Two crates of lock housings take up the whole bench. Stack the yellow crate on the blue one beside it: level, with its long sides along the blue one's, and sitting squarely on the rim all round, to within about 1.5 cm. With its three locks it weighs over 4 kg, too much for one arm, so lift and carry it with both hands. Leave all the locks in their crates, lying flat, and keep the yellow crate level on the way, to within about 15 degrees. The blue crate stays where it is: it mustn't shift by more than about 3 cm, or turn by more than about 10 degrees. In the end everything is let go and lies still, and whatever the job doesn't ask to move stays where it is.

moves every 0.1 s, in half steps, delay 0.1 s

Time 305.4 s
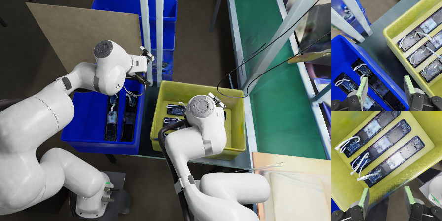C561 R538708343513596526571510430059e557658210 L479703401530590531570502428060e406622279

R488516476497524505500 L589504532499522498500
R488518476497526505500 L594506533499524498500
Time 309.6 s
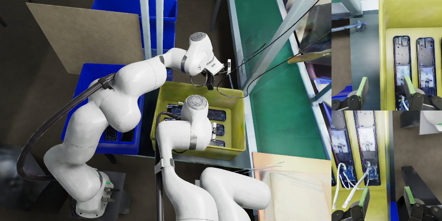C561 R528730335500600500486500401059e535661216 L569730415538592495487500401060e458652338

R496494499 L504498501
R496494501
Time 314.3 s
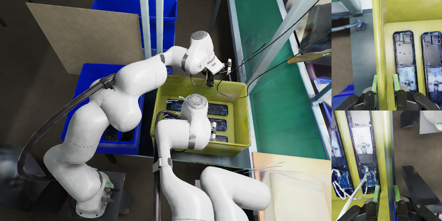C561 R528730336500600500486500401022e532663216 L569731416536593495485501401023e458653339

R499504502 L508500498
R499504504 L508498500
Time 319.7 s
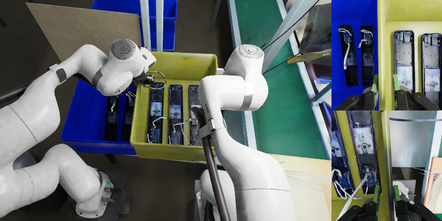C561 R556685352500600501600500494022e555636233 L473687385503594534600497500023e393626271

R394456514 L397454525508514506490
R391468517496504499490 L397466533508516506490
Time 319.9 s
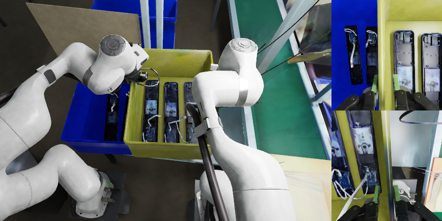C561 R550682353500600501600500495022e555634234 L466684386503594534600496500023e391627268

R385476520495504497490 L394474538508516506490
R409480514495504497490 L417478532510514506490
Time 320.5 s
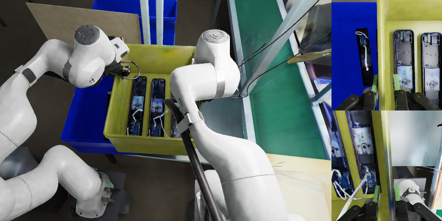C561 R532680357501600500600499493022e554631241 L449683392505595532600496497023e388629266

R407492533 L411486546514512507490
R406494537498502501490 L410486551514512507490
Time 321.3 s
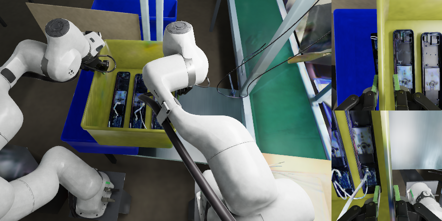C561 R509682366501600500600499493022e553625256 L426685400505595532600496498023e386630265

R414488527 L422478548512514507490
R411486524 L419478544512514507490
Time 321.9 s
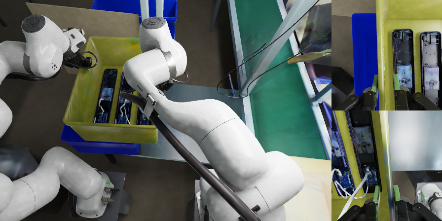C561 R492683371500600499600500492022e552623268 L408686405506595532600495497023e385630266

R400488512 L408482535513512509490
R413488508 L421480531513512509490
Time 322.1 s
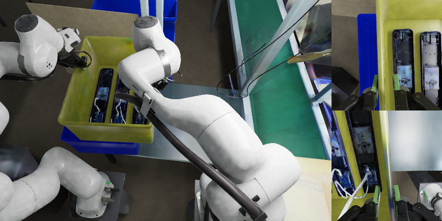C561 R486683372501600499600499492022e552622273 L402686405506594532600495497023e385631265

R417492514499500498490 L424484533513510509490
R426494518 L432486532511510510490
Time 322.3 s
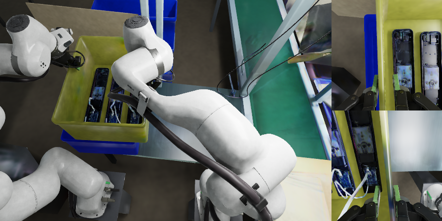C561 R480684373501600500600499493022e552622278 L396686406506594533600495498023e385631265

R435494519499498498490 L439488535511510510490
R441494518 L445486535511510510490
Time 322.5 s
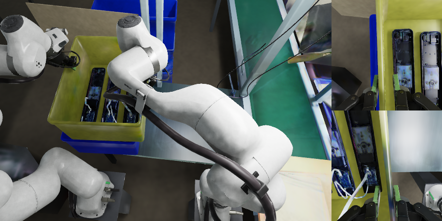C561 R476684374501600500600499493022e553622283 L392687407506594533600495499023e385631266

R445492512 L453484533511510510490
R452490506 L459482532511512510490
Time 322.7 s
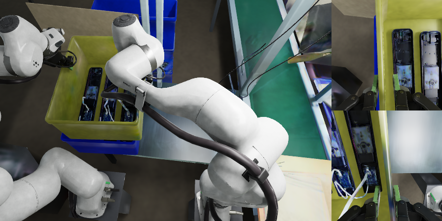C561 R473685376501600499600499494022e553623289 L389688408505594533600495500023e385630266

R457488501500500500490 L466482528511512510490
R463484493 L474480526511512510490
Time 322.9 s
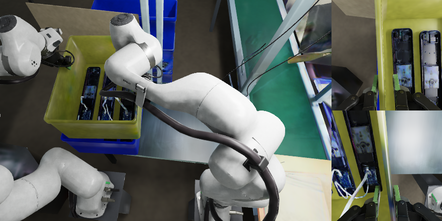C561 R471686378501600499600499494022e554623293 L386688408505594533600495500023e385630267

R470488487 L481484524511512510490
R473492484 L485488523511514510490
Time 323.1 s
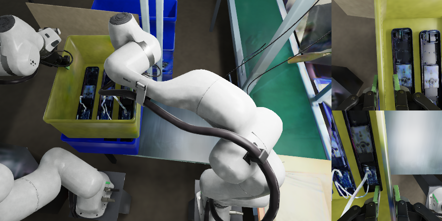C561 R470687379501600499600499494022e554624295 L385689408505594533600495500023e385630268

R475496482 L489492521511514510490
R476498479 L489496520511514510490
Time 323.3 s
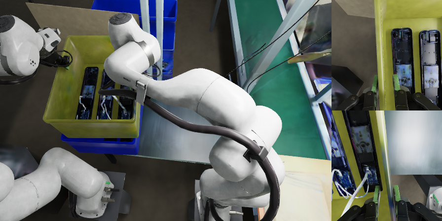C561 R469687379500600498600500494022e554624296 L385689409505594532600495500023e385630268

R478496479 L491494519513514509490
R480492478 L492492519513514509490
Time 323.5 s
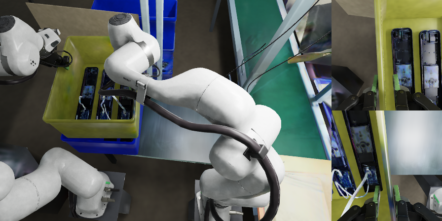C561 R469688379500600498600500494022e554624297 L384690409505595532600495500023e385630268

R482490478 L494490518513514509490
R481488476 L494488516513514509490
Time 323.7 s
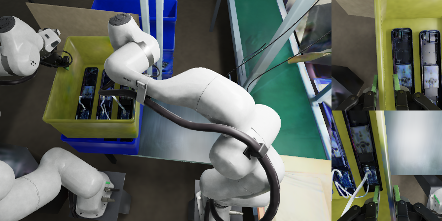C561 R469688380500600498600500494022e554624297 L384690409505595532600495500023e385629268

R483488475 L496486516513514509490
R483488475 L496486516513514509490
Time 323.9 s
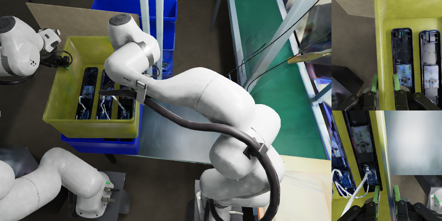C561 R469688379500600498600500494022e554624297 L384690409504594533600496500023e385629268

R484488477 L497488513510512508490
R489488482 L498490507508508506490
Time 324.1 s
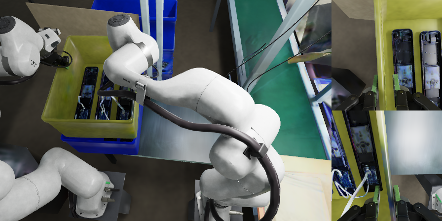C561 R467688378500600499600500492022e554624297 L383690411504594535600497497023e385629268

R494490485 L501492504505506505490
R499490488499494498490 L503494503505504503490
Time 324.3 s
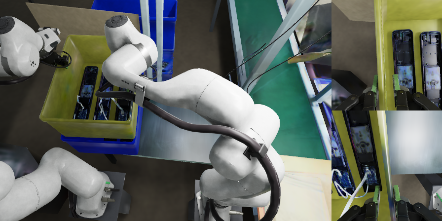C561 R466688377500600499600499492022e554624297 L383689411503593536600498496023e385630268

R502492493 L505498503
R505492495 L507500502
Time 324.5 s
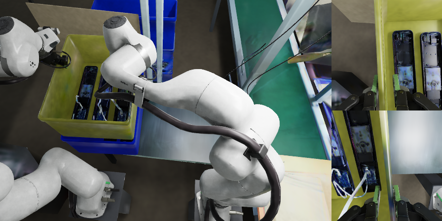C561 R466688377501600499600499492022e554624296 L382688411503593537600499495023e384630267

R505492497 L507502502
R505492497 L506502500
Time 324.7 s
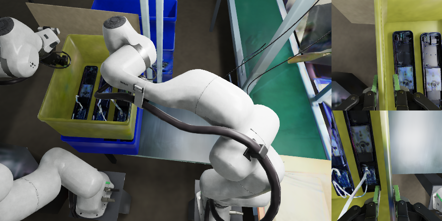C561 R466688377501600499600499493022e554624296 L383689411503593537600499495023e384630267

R504494499 L504500501
R504494499
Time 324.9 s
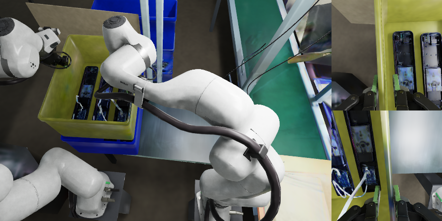C561 R466687376501600499600499493022e554624296 L383689411503593537600499495023e384630267

R502496501
hold
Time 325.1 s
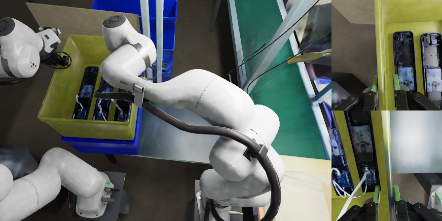C561 R467687376501600499600498494022e554624296 L383689411503593537600499494023e384630267

hold
hold
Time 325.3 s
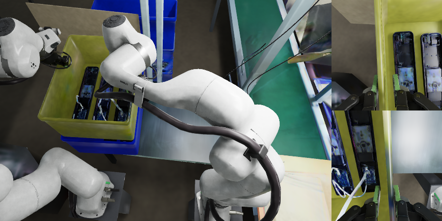C561 R467687376501600499600498494022e554624296 L383689411503593537600499494023e384630267

hold
R499504502 L499506502
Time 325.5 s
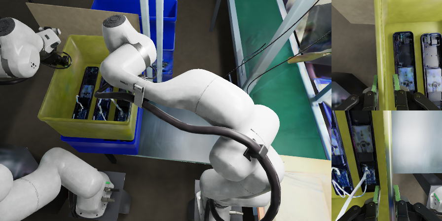C561 R467687376501600499600498495022e554624296 L383689411503593537600499494023e384630267

R497508503499502498490 L499514504498500499490
R497512503 L499520504
R497518503 L499524504
R497518503500502500538 L497524503498500499538
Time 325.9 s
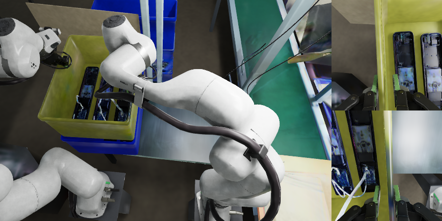C561 R467687376502600499600498495022e554624296 L383689411503593537600499494023e384630267

R496516501500502500538 L497520503498500499538
R494516502500502500537 L497518503498500499537
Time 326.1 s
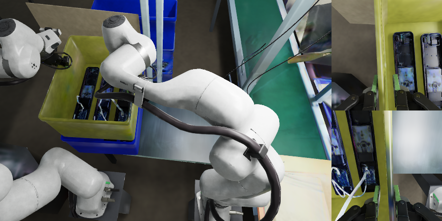C561 R466684377501600501600499496030e553624296 L383685414504591542600499494032e384630267

R499538496495502497529 L499550480487500499528
R506568490490504494521 L503582470479500499518
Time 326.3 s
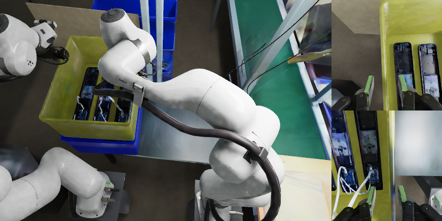C561 R465678378499600504600501496047e553624295 L383680415504589546600499494051e383631267

R508584490488504493512 L504596468477500500509
R506584492488504495500 L503590470477500500500
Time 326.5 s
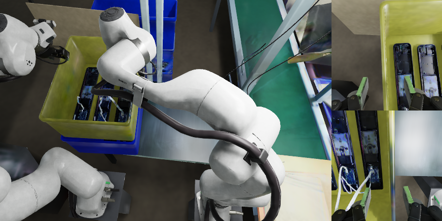C561 R466680377500600503600500496060e553624295 L383683414504590544600498494061e383631267

R503568495491504496500 L498566478484500500500
R498546499496504499500 L496536486490500501500
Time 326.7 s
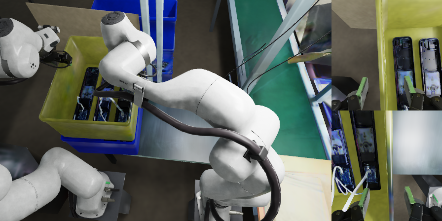C561 R467686377502600499600498496059e554624297 L384690412504592539600498494061e384630268

R494520500 L496510493
R494502500 L495498497
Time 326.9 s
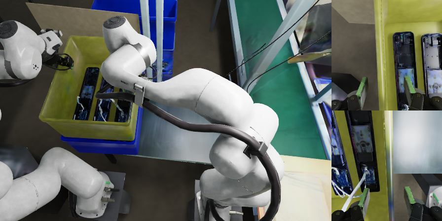C561 R467690377502600497600498495059e554624298 L384693412504593537600498494061e384630268

R496492499 L496492499
R500490500 L496492499
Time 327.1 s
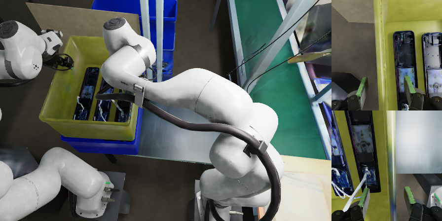C561 R466690377502600498600498495059e554624298 L383693412504593536600498494061e384630268

R502492501 L498492499
R504444501 L500444500
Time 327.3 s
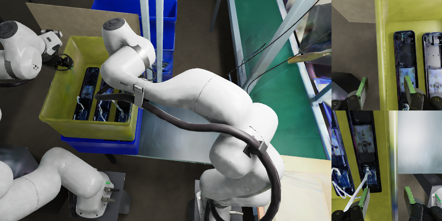C561 R466690377502600498600498495059e554624298 L383693411504593537600498494061e384630268

R504398501 L502396499
R506368498 L504366501
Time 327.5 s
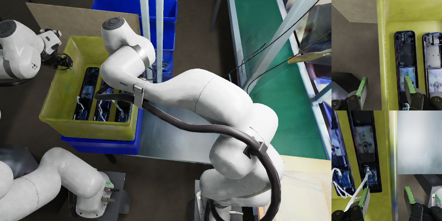C561 R465686377501600500600499494059e553624297 L382688411504593536600498494061e384630268

R505356497 L504358501
R503398495 L507402502
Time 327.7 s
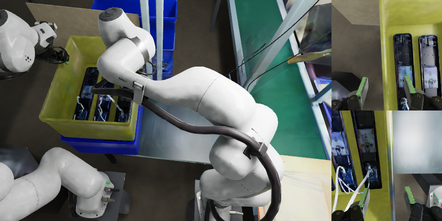C561 R466674377502600503600498494059e553624297 L382677411504593537600498494061e385630268

R501446498492500500500 L507446502
R501484502488498501500 L508482506
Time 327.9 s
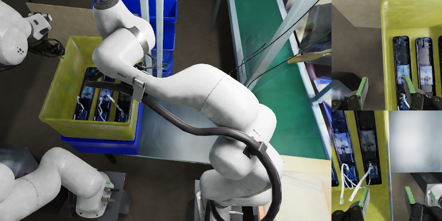C561 R466667376502600504600498494059e553625298 L382671411504593538600498494061e385630268

R501504502487498499500 L508498506
R501506502489498499500 L510502508
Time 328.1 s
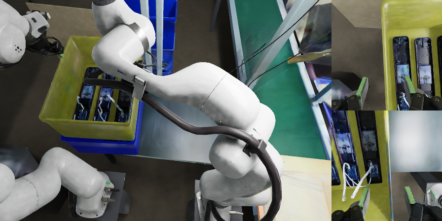C561 R466668377502600503600498494059e553625300 L382671410504593537600498494061e385629268

R502502499489498499500 L508500508
R499498498492500500500 L508500508
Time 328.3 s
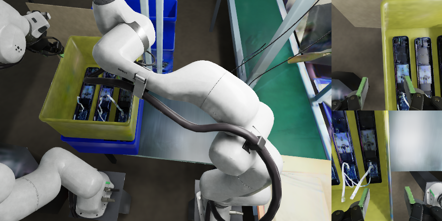C561 R466668377503600501600498494059e553625301 L382671411504593537600498494061e385629268

L506498507
L503498503
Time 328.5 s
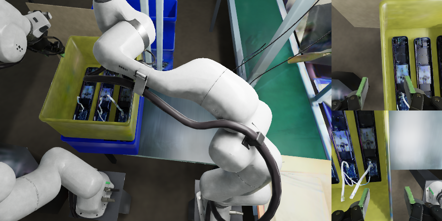C561 R466668377502600499600498494059e553626303 L383671411504593537600498494061e386629269

hold
hold
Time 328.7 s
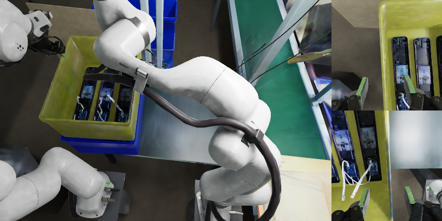C561 R466668377502600498600498494059e553626304 L383671412504593537600498494061e386629269

hold
hold
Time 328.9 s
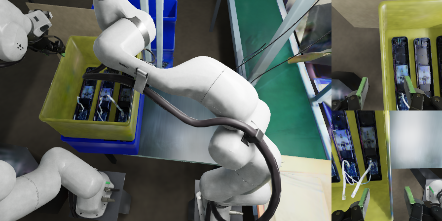C561 R466668377502600498600498494059e553626304 L383670412504593537600498494061e386629269

hold
R504502499
